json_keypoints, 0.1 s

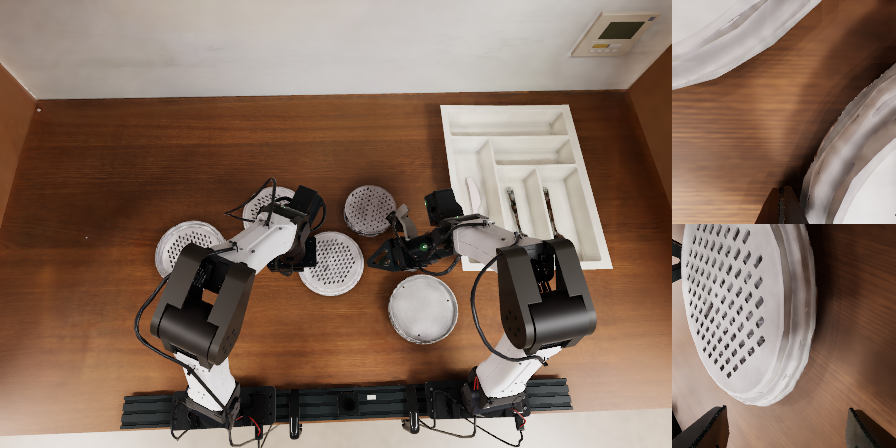R 281 -72 44, -6 77 -64, 20 -62 -76, 47. L 290 113 13, -3 0 -100, 2 -100 0, 0. Camera 35 45 931, 36 -3 -93, -3 -100 2
{"right": {"points": [288.3, -164.4, 120.2, 274.7, -51.5, 69.2, 288.0, -93.1, 18.0]}, "left": {"points": [293.7, 113.0, 133.3, 290.6, 103.3, 13.3, 290.3, 123.3, 13.3]}}

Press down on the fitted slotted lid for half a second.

{"right": {"points": [290.2, -166.3, 129.3, 278.6, -56.1, 72.8, 295.1, -98.5, 25.1]}, "left": {"points": [297.9, 113.4, 139.3, 295.7, 102.6, 19.4, 295.3, 122.5, 19.3]}}
